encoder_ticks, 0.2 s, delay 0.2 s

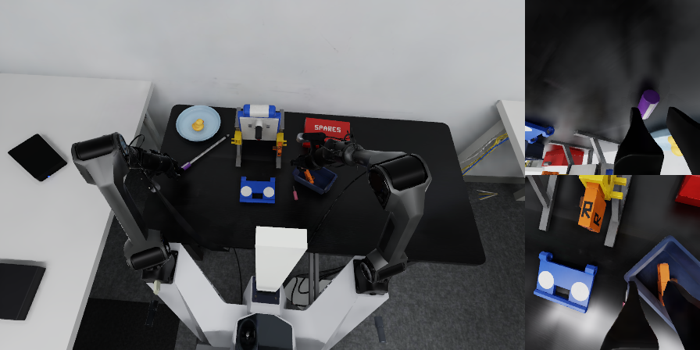R joints 22 109 -55 26 19 -14, 355 -118 115, 32 28 -90, 25 -95 -21, 30. L joints 23 121 -50 -69 31 -53, 358 340 44, 36 -35 -86, 69 72 -1, 33. Camera -150 14 988, 46 1 -89, 5 -100 2
2298,3290,1418,2347,2263,1888,30,2315,3426,1478,1265,2398,1447,33

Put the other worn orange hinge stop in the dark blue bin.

2456,3285,1488,2728,1923,1660,36,2315,3426,1478,1265,2398,1447,34
